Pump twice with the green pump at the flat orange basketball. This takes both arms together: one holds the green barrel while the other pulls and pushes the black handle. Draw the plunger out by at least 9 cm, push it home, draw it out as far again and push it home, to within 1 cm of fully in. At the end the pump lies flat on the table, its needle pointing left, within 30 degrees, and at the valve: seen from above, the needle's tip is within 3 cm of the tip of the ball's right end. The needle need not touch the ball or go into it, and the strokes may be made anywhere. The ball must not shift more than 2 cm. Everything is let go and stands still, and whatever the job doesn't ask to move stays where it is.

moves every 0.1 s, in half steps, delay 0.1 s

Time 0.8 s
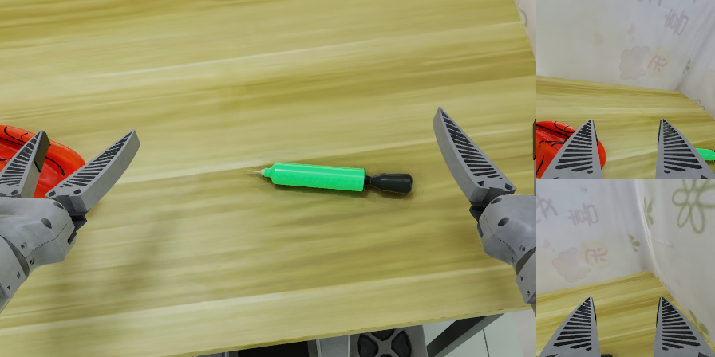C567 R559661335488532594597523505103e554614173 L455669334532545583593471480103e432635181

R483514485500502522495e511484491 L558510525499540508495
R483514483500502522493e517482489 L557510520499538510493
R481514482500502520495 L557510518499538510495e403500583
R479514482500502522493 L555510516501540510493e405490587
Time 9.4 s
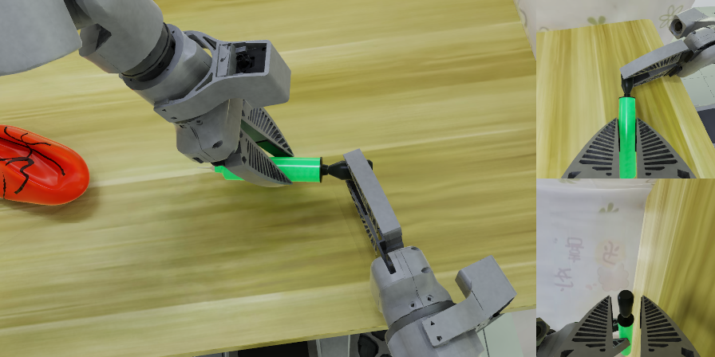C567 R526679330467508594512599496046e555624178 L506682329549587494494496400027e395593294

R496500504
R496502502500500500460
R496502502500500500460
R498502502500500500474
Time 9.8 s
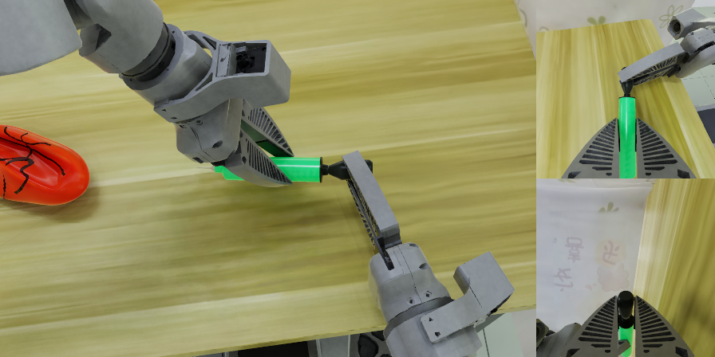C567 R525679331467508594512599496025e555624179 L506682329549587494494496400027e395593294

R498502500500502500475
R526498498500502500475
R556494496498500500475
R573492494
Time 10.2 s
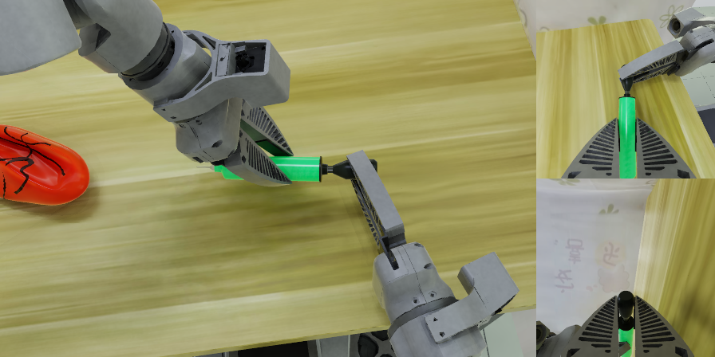C567 R531678331467508594511599496025e557624179 L506682330549587494494497400027e395593294

R569492491
R569494491
R547496492
R545496491
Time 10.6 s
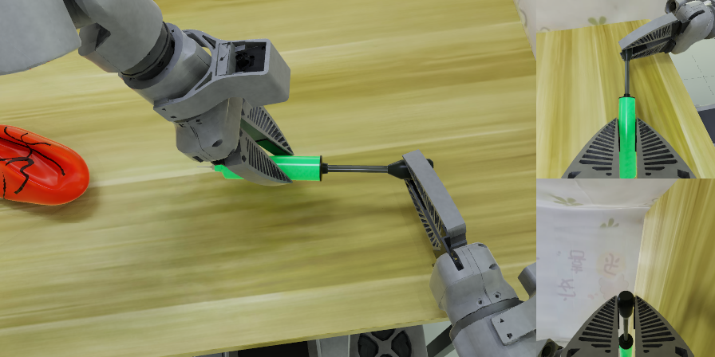C567 R544677330468508594512599495025e564624178 L506682330549587494494497400027e395593294

R559494493e522496500
R508500497e494500500
R450508500
R429510505
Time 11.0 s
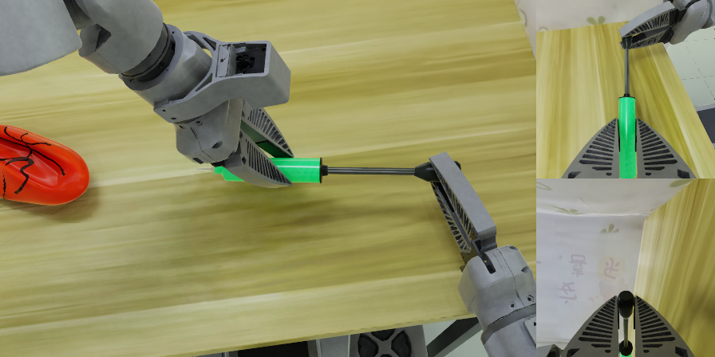C567 R545677329467509594512599495025e564623178 L506682329549587493494496400027e395593294

R433508509 L500500504
R433508509
R455504507
R455506507
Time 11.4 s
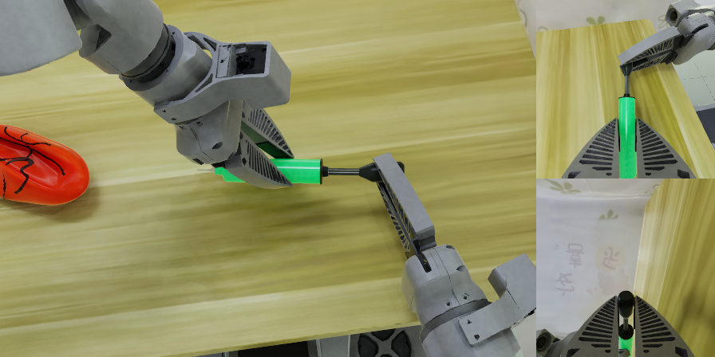C567 R532678330467509594512599495025e557624178 L506682329549587493494496400027e395593294

R439508507
R459506507
R520498502
R554494496
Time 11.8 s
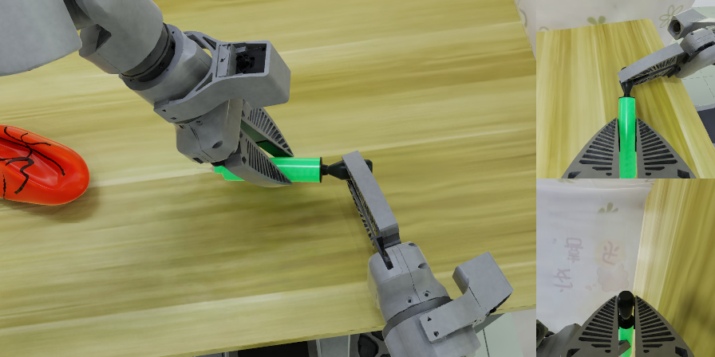C567 R527679331467508594512599495025e554624179 L506682329549587494494496400027e395593294

R542494495
R541494493
R561492493
R569492491
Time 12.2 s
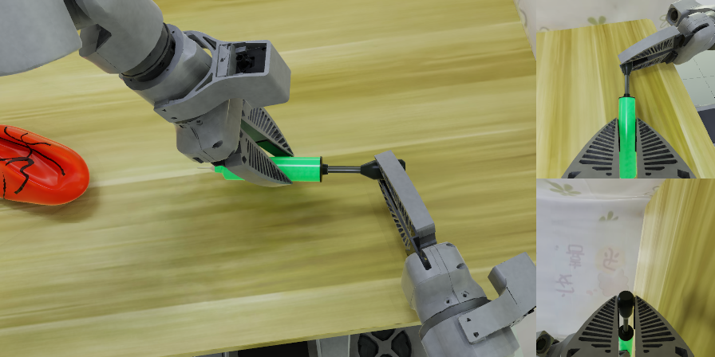C567 R539677330468508594512599495025e559624178 L506682329549587494494496400027e395593294

R547494494
R545494493
R557492492
R508500497
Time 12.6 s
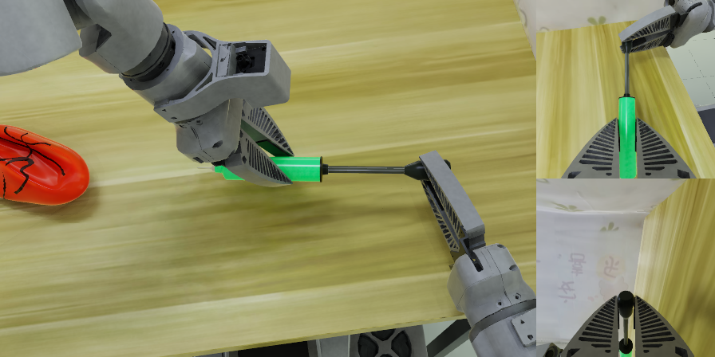C567 R551676329468509594512599495025e564624178 L506682329549587494494497400027e395593294

R452508500
R429510505
R435508507e450504504
R445506508e456502505
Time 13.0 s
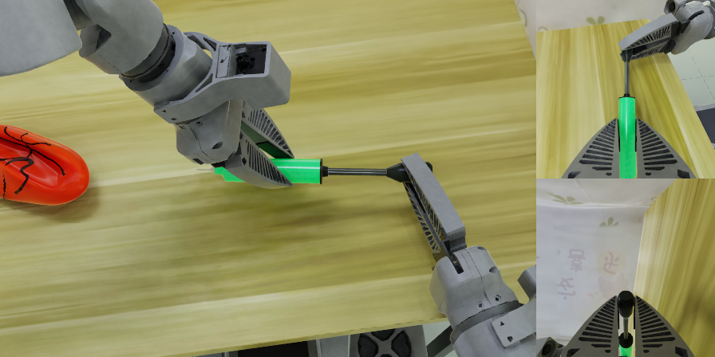C567 R539677329467508594512599495025e561624178 L506682329549587493494496400027e395593294

R455504507
R473502506
R480502504
R478502504
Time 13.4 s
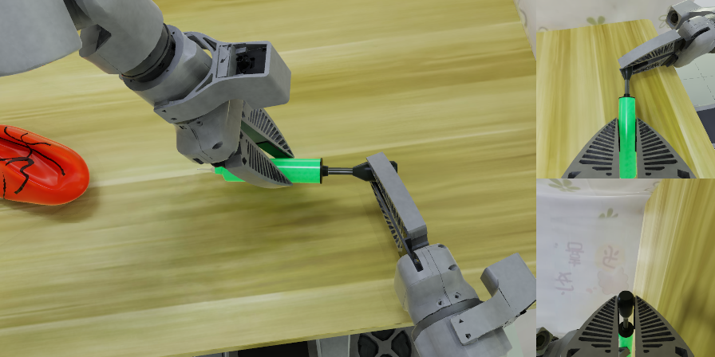C567 R531678330467509594512599495025e555624178 L506682329549587494494496400027e395593294

R480502504
R484502503
R488502503
R488502503
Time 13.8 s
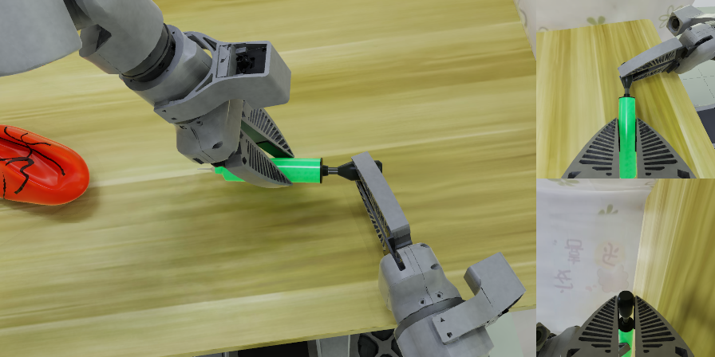C567 R528679330467509594512599495025e553624179 L506682329549587494494496400027e395593294

R488502503
R490500503
R490500501
R494500502
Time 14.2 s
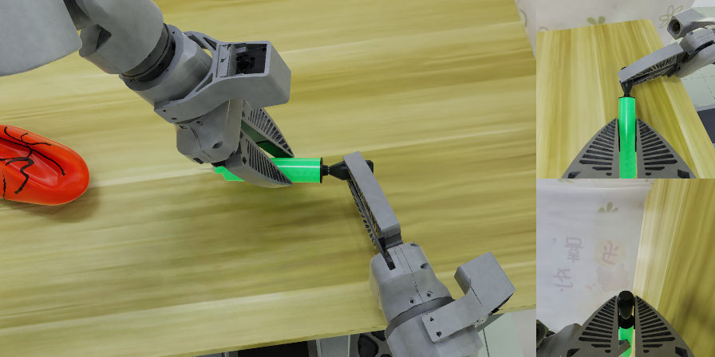C567 R526679331467509594512599495025e552624179 L506682329549587494494496400027e395593294

R496500502
R496500502
R496500500
R496500500
R496500500
R496500500
R496500500
R496500500
R496500500500500500540
R496500498500500500540
R498500496500500500540
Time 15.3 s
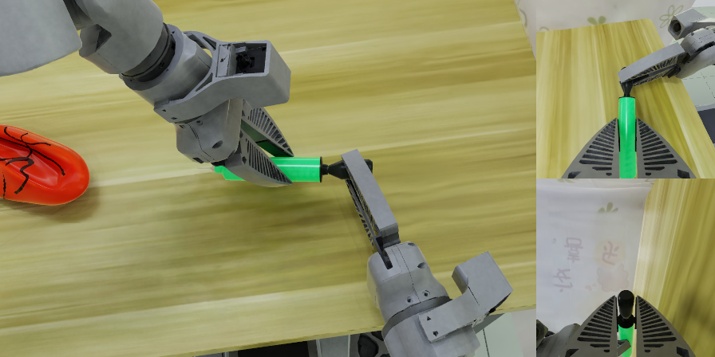C567 R525679331467509594512599495056e552624179 L506682329549587494494496400027e395593294

R502500494500500500518
R510498475500500500509
R517494457 L498500498
R524484444 L478508500496498500490
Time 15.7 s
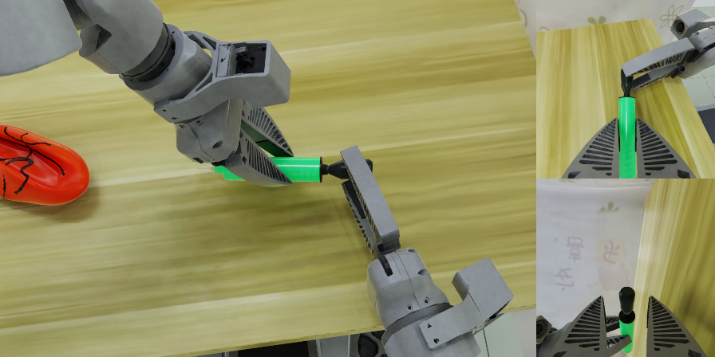C567 R526678326467508594511599496073e552620177 L506682329549587494494496400027e395593293

R527476436 L458514503496496502490
R525476438 L451518506498496504490
R520484455 L441518505496492506490
R514490471 L431520505491488507490
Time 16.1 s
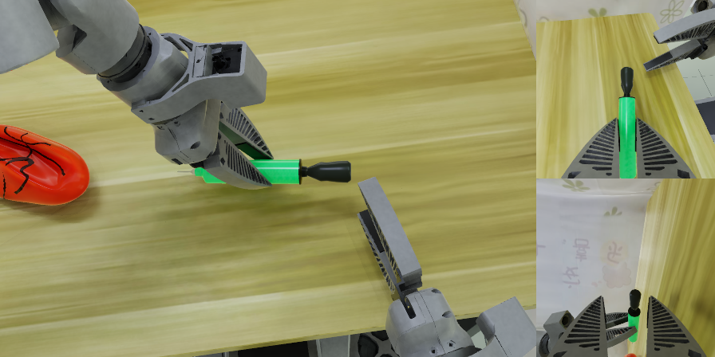C567 R529674316467508594511599495073e554611172 L497684330547588493497493400026e392592290

R512492479 L427522506489486507490
R511494489 L429526505489486509490
R508498497 L430530503489484509490
R506498498 L429530505491484509490
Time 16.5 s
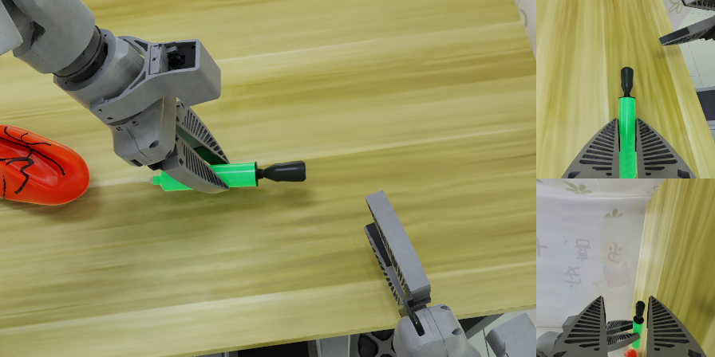C567 R530673313467508594512599495073e555607170 L484689330543590490507486401026e388590286

R506498498 L448532502494490506490
R506498500 L466532499
R506498500 L484524499
L492518497
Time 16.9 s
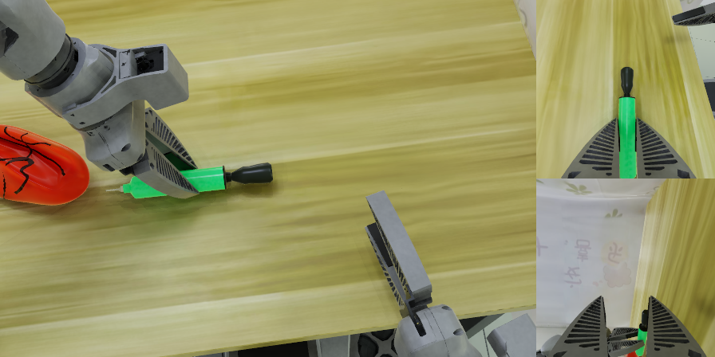C567 R531673313467508594512599495073e555607170 L476695330542590489511483402026e387590284

L496512500500500502520
L496508502502500502520
L498504504502500500519
L496504504
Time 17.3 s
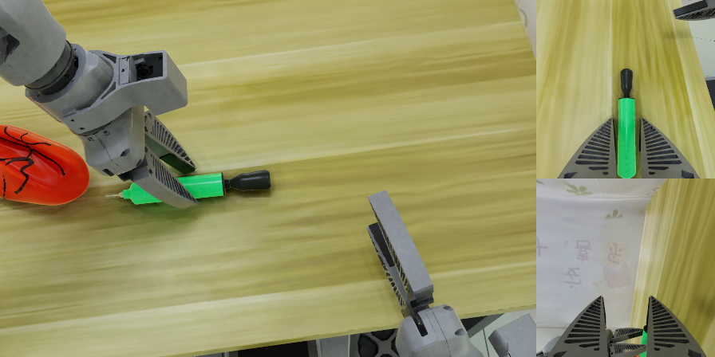C567 R531672313467508594512599495073e555607170 L476696330541590489511483402044e387591283

L494488504
L490472505
L486448505500500500520
L484440505500500500520
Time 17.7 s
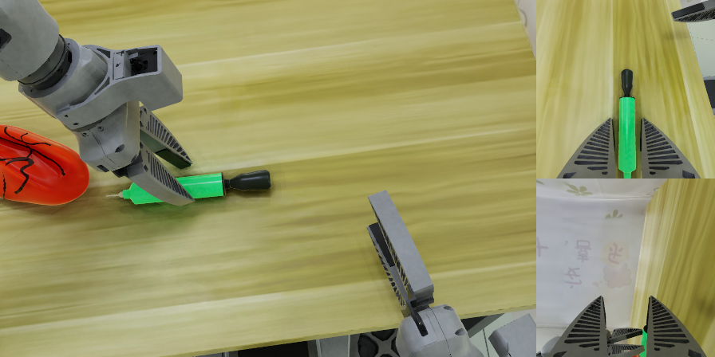C567 R531672313467508594512599495073e555607170 L475691330541590489511483402054e386588282

L485444507500498502511
L488454505
L492470503
L494476502502500500512
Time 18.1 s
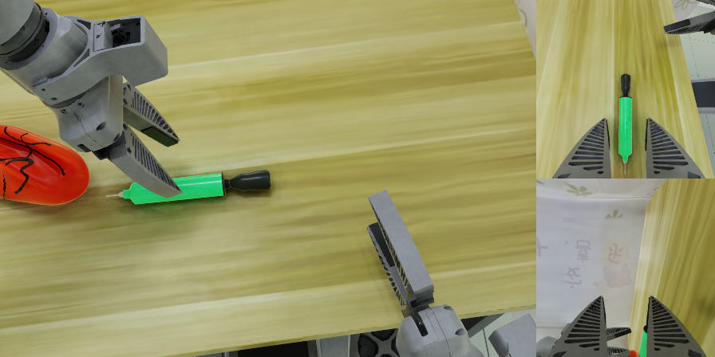C567 R531672313467508594512599495073e555607170 L472682331541591490512484402066e385584281

L494476500500500500512
L494476500500500500507
L496480502
L496484500
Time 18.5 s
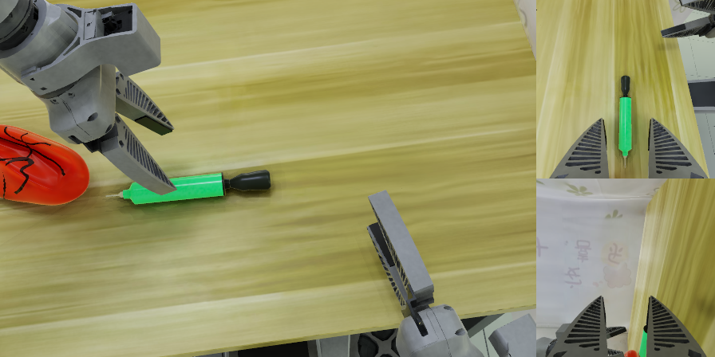C567 R531672313467508594512599495073e555607170 L471678331541591490511484402074e384582280

L496486500e498478498
L496488500e498476500
L497480512
L497484508
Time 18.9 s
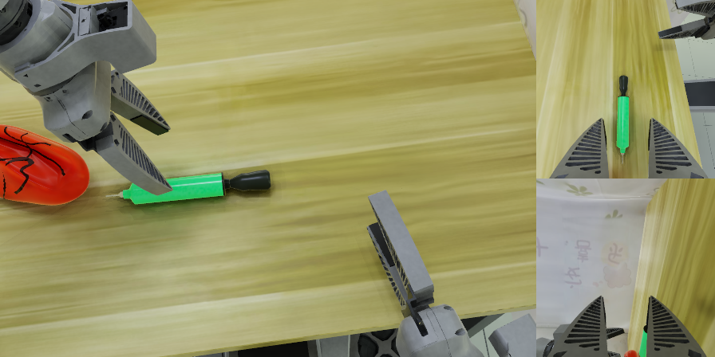C567 R531672313467508594512599495073e555607170 L471676331540591490512483402074e384579280

L500492502
L500496500
hold
hold
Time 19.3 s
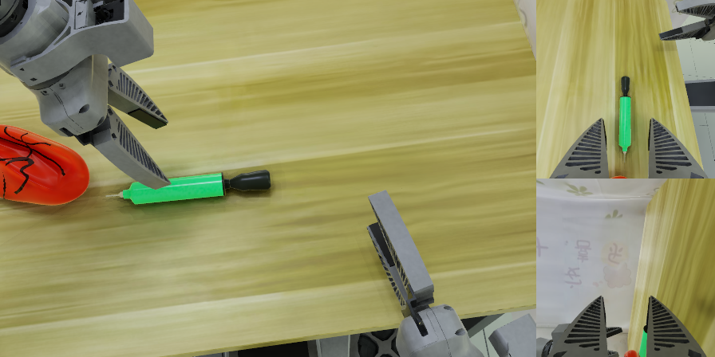C567 R531672313467508594512599495073e555607170 L470675331540591490512484402074e384578280

hold
hold
hold
hold
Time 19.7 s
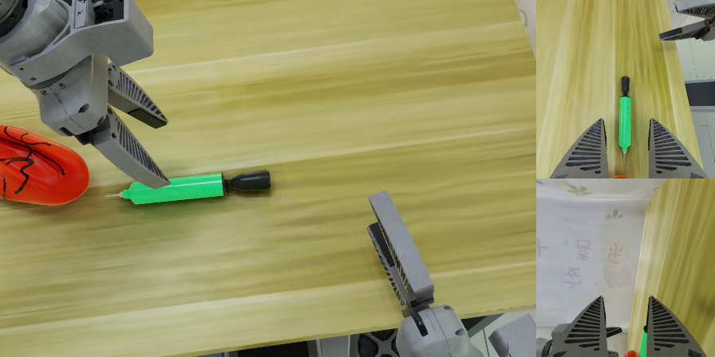C567 R531672313467508594512599495073e555607170 L470675331541591490512484402074e384578280

hold
hold
hold
hold
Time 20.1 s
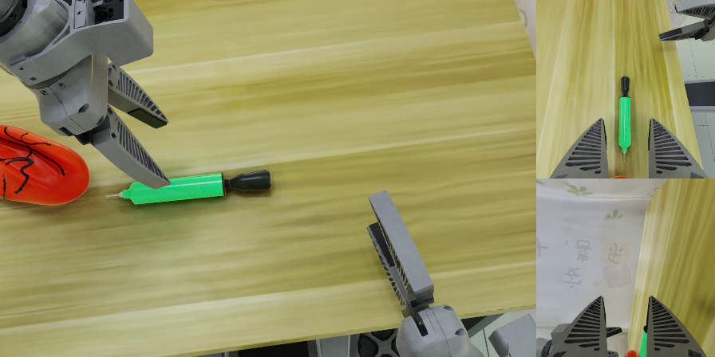C567 R531672313467508594512599495073e555607170 L471675331541591490512484402074e384578280

hold
hold
hold
hold
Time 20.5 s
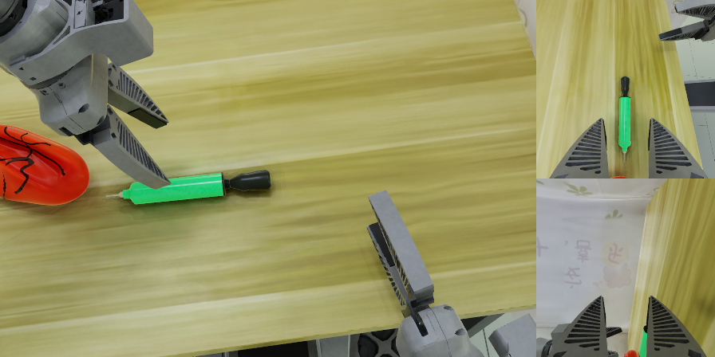C567 R531672313467508594512599495073e555607170 L471675331541591490512484402074e384578280

done
